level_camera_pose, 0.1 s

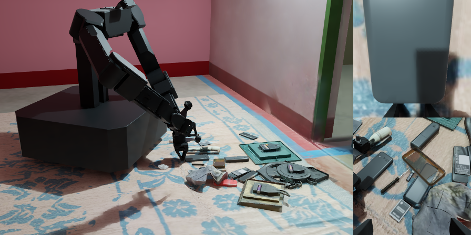R 57 648 1591, 54 64 55, 72 0 -70, 63. L 28 867 1785, 11 99 1, 14 0 -99, 21. Camera 883, 0 34 94, 100 0 0
R514662648554564555572500430063 L507717696511599501514500401021

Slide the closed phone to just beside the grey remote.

R514662648554564555572500430064 L511716697514599502515500401022
